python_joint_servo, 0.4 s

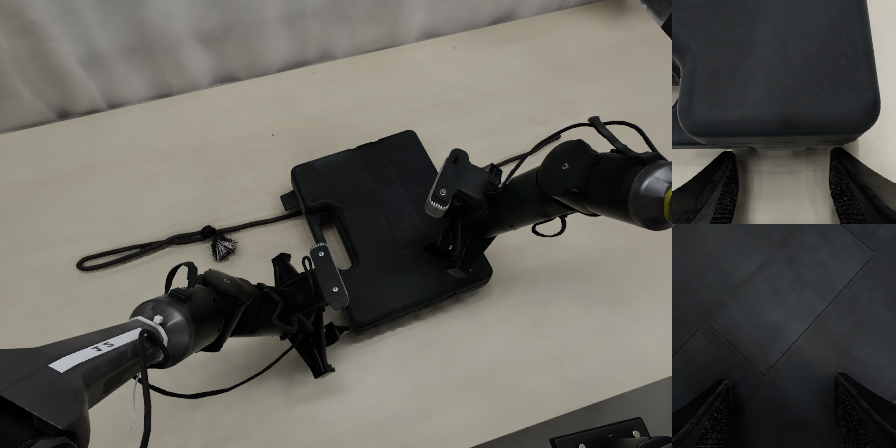R joints 4 100 -49 40 31 -79, 336 -183 74, 28 37 -89, 80 -60 0, 55. L joints -36 115 -52 -81 24 119, 267 -10 26, 11 -56 -82, -99 -16 -2, 49. Camera 80 27 656, 45 -10 -89, -22 -98 0
right.servo_j([0.063, 1.748, -0.857, 0.703, 0.548, -1.372])
right.gripper.move(0.055)
left.servo_j([-0.633, 2.011, -0.911, -1.410, 0.422, 2.076])
left.gripper.move(0.049)

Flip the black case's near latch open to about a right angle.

right.servo_j([0.063, 1.747, -0.857, 0.703, 0.546, -1.370])
left.servo_j([-0.635, 2.019, -0.925, -1.410, 0.434, 2.082])
left.gripper.move(0.020)
